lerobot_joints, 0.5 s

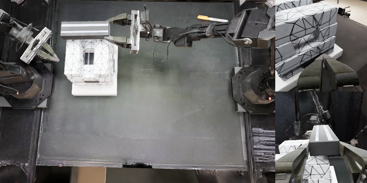R joints -23 30 16 -27 -62 19, 154 123 220, -2 98 20, 100 2 0, 55. L joints 100 4 64 134 -89 -17, 80 329 122, -50 -82 -27, -86 51 1, 0. Camera -230 6 941, 23 1 -97, 2 -100 -1
{"right_j1.pos": -23.4, "right_j2.pos": 29.7, "right_j3.pos": 16.4, "right_j4.pos": -27.2, "right_j5.pos": -61.7, "right_j6.pos": 18.7, "right_grip.pos": 88, "left_j1.pos": 99.6, "left_j2.pos": 4.0, "left_j3.pos": 64.4, "left_j4.pos": 133.5, "left_j5.pos": -89.2, "left_j6.pos": -17.0, "left_grip.pos": 0}

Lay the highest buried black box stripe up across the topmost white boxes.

{"right_j1.pos": -22.9, "right_j2.pos": 30.0, "right_j3.pos": 16.0, "right_j4.pos": -27.0, "right_j5.pos": -61.8, "right_j6.pos": 18.8, "right_grip.pos": 70, "left_j1.pos": 99.6, "left_j2.pos": 4.0, "left_j3.pos": 64.4, "left_j4.pos": 133.5, "left_j5.pos": -89.2, "left_j6.pos": -17.0, "left_grip.pos": 0}
